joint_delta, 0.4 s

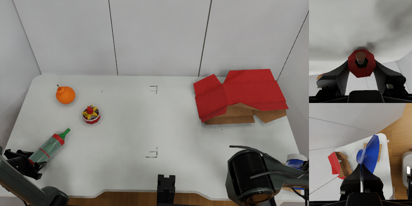R joints -86 56 -27 44 58 0, 145 -462 173, 58 -17 -80, -76 23 -60, 2. L joints 70 111 -34 -69 45 -14, 222 463 32, 61 -28 -74, 54 83 12, 56. Camera -235 9 980, 62 1 -79, 2 -100 0

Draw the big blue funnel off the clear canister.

R501523517522473465498 L500500500500500500459
